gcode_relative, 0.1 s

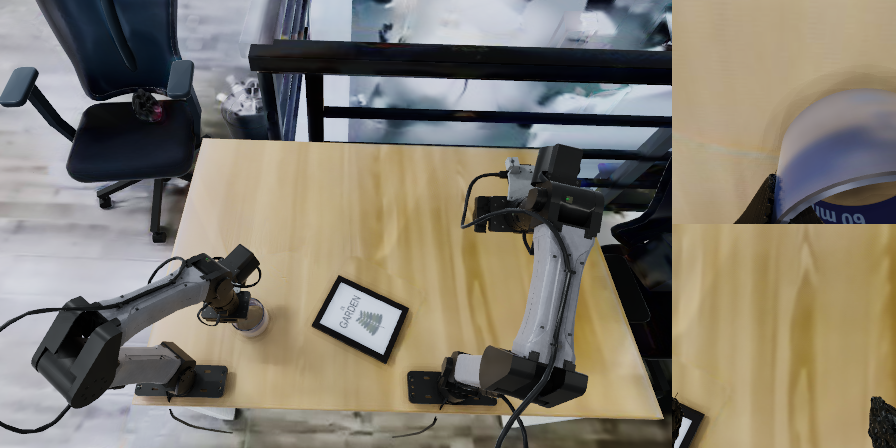R 282 -362 312, 47 -2 -88, -1 -100 1, 94. L 146 211 36, -3 1 -100, 0 -100 -1, 6. Camera -136 -26 969, 51 -1 -86, 2 -100 2

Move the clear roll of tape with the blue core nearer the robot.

T2 G91 G1 X-0.4 Y0.1 Z-0.7 A0.0 B0.0 C0.0 S0.0
